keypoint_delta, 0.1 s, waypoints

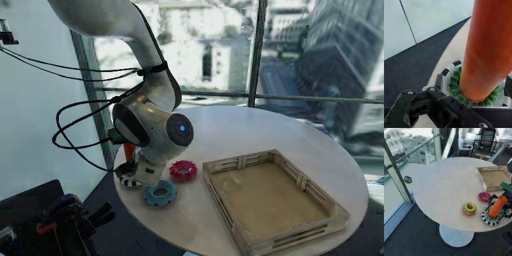R -200 449 564, -51 68 52, 72 0 70, 80. Camera 495, -1 48 88, 100 1 0

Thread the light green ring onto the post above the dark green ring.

R511485488504500504498500497
